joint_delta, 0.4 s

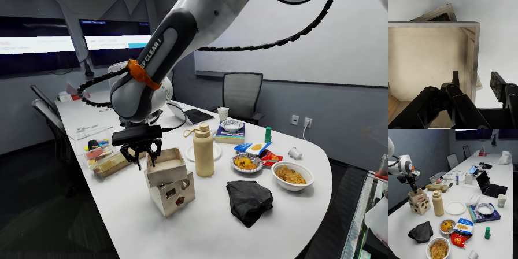R joints 22 40 6 -95 -6 135 55, 610 309 187, 0 0 -100, 44 90 0, 45. Camera 108 469 542, 71 -56 -42, -65 -76 -9

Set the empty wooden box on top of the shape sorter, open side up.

R496446505477505453494499
